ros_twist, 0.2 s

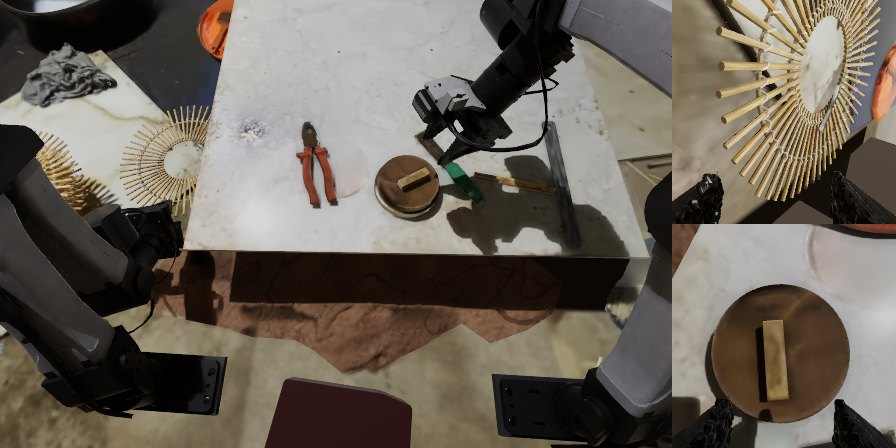R 366 -113 264, -23 48 -85, 91 41 -2, 48. L 305 398 84, 77 15 -62, 61 12 79, 51. Camera 59 16 703, 36 5 -93, 6 -100 -3

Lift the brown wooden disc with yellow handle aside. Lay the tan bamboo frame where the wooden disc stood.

right_twist: {linear: {x: -0.034, y: 0.037, z: -0.067}, angular: {x: 0.00, y: 0.00, z: 0.00}}
right_gripper: {position: 0.047}
left_twist: {linear: {x: 0.029, y: 0.021, z: -0.140}, angular: {x: -0.07, y: 0.21, z: 0.04}}
left_gripper: {position: 0.050}
